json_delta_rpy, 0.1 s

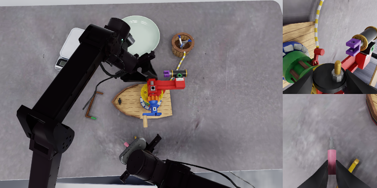R 189 50 54, 41 49 -76, 73 -68 -4, 10. L 411 -16 135, -19 -71 -68, 5 -69 72, 40. Camera 148 13 748, 32 0 -95, 0 -100 0

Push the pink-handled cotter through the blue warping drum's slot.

{"right": {"position": {"x": 2.8, "y": -9.4, "z": 7.8}, "rotation": {"roll": 1.5, "pitch": 5.9, "yaw": -4.5}, "grip": 0.00}, "left": {"grip": 0.00}}
